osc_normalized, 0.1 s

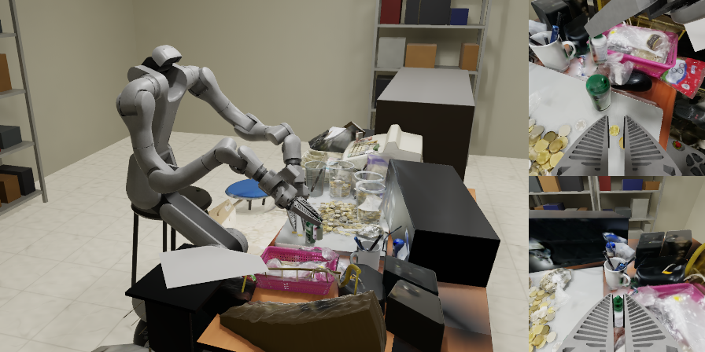R 666 -178 123, 83 -1 -56, -2 -100 -1, 16. L 574 -75 35, 30 -59 -75, -89 -46 1, 25. Camera 1020 -1665 840, -33 88 -34, 94 35 0

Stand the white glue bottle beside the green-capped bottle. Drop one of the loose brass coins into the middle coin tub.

[0.000, 0.000, 0.000, 0.000, 0.000, 0.000, 1.00, -0.001, 0.006, -0.006, 0.000, 0.000, 0.000, 0.56]
